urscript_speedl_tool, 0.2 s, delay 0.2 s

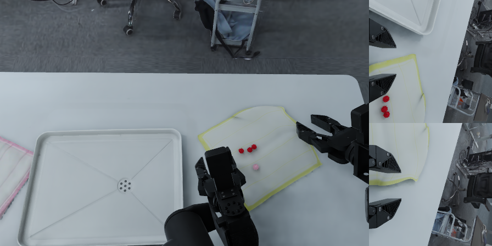R 334 741 394, -38 56 74, 89 0 45, 45. L 70 724 278, -10 62 78, 96 -13 23, 45. Camera 784, 0 88 47, 100 0 0

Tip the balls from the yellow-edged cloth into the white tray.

speedl(in_tool([-0.001, 0.001, 0.004, 0.00, 0.00, 0.00]), a=5) # right
rq_move(152) # right
speedl(in_tool([-0.025, 0.004, 0.017, 0.01, -0.01, -0.01]), a=5) # left
rq_move(151) # left
